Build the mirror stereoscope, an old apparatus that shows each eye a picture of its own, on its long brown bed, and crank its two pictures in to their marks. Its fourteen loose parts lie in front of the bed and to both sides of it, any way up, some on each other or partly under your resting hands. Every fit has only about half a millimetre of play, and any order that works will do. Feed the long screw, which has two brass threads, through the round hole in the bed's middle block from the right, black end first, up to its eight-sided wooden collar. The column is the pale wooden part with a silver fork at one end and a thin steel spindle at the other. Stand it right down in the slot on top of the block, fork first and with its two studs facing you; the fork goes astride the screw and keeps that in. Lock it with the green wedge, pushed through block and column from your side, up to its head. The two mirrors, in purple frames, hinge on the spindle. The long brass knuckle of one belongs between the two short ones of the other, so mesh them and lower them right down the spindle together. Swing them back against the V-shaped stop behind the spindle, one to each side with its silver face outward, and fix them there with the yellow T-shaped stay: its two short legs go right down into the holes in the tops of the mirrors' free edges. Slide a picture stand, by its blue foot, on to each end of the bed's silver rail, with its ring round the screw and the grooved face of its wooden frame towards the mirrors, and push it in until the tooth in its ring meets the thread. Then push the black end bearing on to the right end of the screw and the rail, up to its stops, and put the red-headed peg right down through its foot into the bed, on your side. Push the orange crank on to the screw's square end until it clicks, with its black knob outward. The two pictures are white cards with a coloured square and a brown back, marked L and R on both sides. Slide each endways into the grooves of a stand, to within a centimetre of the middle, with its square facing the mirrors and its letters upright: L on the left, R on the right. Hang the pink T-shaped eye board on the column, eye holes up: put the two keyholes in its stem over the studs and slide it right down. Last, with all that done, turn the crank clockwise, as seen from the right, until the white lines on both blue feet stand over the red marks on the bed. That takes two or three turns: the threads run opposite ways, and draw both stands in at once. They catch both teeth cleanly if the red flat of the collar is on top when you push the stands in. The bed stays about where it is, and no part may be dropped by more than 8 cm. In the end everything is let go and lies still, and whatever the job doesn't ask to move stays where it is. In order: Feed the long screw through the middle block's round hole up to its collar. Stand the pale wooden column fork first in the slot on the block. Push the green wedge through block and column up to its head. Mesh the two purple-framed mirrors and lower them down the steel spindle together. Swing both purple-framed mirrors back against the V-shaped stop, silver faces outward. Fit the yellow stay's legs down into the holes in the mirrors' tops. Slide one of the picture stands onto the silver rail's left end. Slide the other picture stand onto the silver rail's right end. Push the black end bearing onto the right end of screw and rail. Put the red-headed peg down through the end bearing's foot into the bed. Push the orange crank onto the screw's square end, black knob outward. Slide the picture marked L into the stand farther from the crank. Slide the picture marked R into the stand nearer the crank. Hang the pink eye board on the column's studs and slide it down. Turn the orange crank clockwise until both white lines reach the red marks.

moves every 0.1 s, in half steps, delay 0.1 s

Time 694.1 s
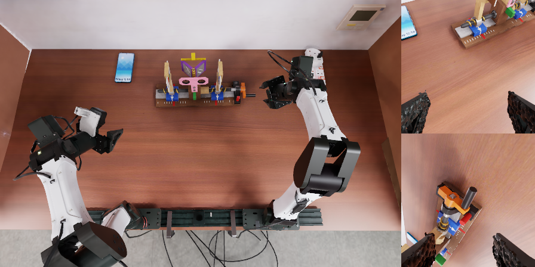C572 R560696355467585541533551420047 L429677313542564565587491452069

R489544509477530506500
R490540508479526506500
R490542508481524504500
R489544505481520504500
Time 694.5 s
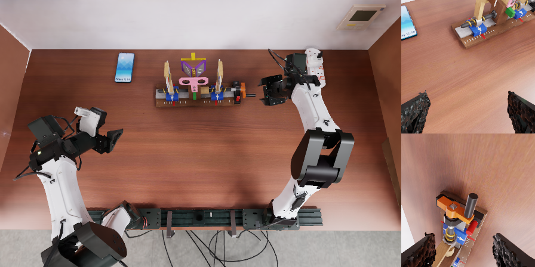C572 R559699358469587539518545413047 L429677313542564565587491452069

R490540501482516502500
R489538498484514502500
R489536498484514502500
R488538499484514502500
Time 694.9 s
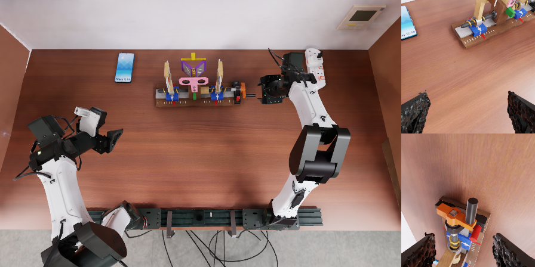C572 R559702360471588537510541409047 L429677313542564565587491452069

R490538501486512500500
R491536496487508498500
R492530494489504498500
R493528493489502498500
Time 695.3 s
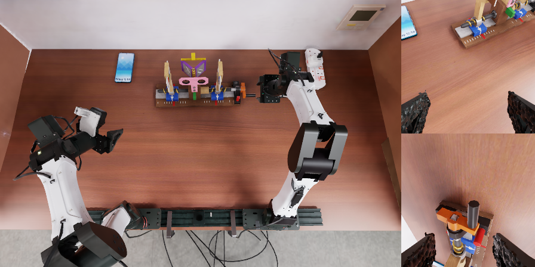C572 R558704361472589536504539408047 L429677313542564565587491452069

R494526491489500498500
R492528490489500498500
R492528490491498499500
R494524491492498497500
